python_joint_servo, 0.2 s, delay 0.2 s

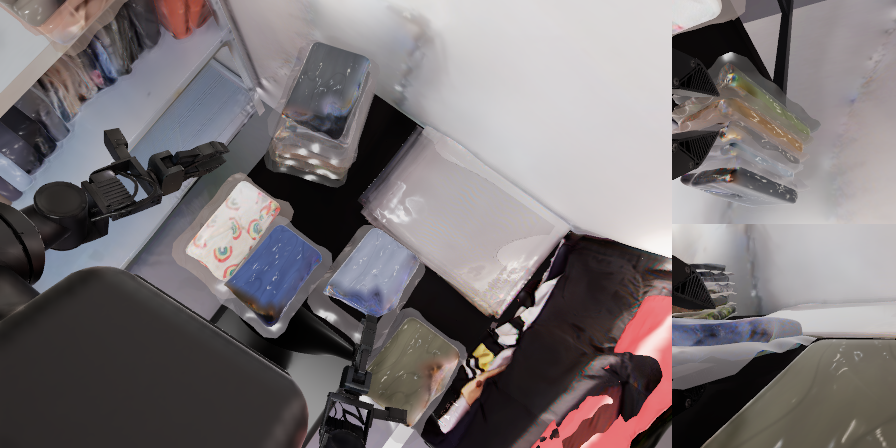R joints 9 -29 70 -63 -138 -22 59, 192 -147 68, 89 37 -27, -28 -2 -96, 49. L joints 44 32 10 -101 115 13 -3, 289 355 171, 81 -21 -54, 53 -13 84, 32. Camera 194 -49 1044, 14 11 -98, 60 -80 0
right.servo_j([0.166, -0.507, 1.219, -1.102, -2.406, -0.388, 1.035])
right.gripper.move(0.049)
left.servo_j([0.776, 0.557, 0.175, -1.771, 2.001, 0.234, -0.059])
left.gripper.move(0.032)

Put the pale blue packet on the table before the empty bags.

right.servo_j([0.160, -0.583, 1.264, -1.353, -2.345, -0.613, 0.634])
right.gripper.move(0.079)
left.servo_j([0.964, 0.448, 0.184, -1.680, 1.816, 0.274, -0.379])
left.gripper.move(0.053)
